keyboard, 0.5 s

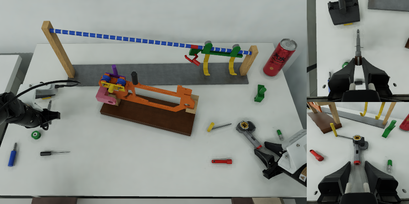R 332 690 223, -41 59 69, 85 -1 52, 36. L -356 652 311, -3 95 30, 100 1 7, 18. Camera 705, -1 87 50, 100 1 0

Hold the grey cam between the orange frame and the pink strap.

R> f1 x1 L> x14
